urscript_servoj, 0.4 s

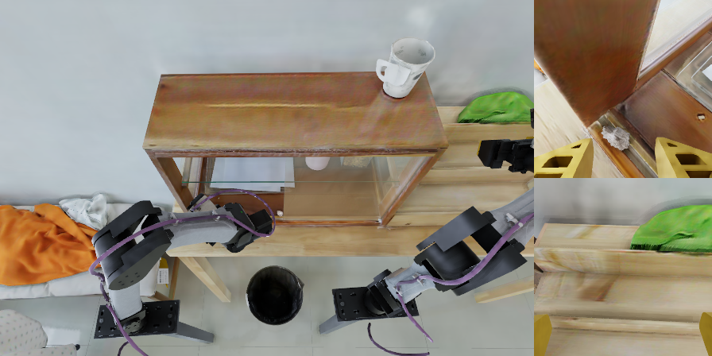R joints -64 91 95 -60 -49 -49, 271 -585 309, 84 0 -54, 0 -100 1, 93. L joints -61 111 64 -59 -52 -115, 248 130 58, 61 53 -59, 69 -72 6, 36. Camera -107 -43 889, 49 -1 -87, -6 -100 -3
servoj([-1.1191, 1.5810, 1.6519, -1.0450, -0.8494, -0.8475]) # right
rq_move(0) # right
servoj([-1.0648, 1.9433, 1.1153, -1.0259, -0.9122, -2.0009]) # left
rq_move(157) # left

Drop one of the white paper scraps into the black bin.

servoj([-1.0310, 2.0102, 1.1152, -1.0099, -0.9135, -1.9935]) # left
rq_move(160) # left
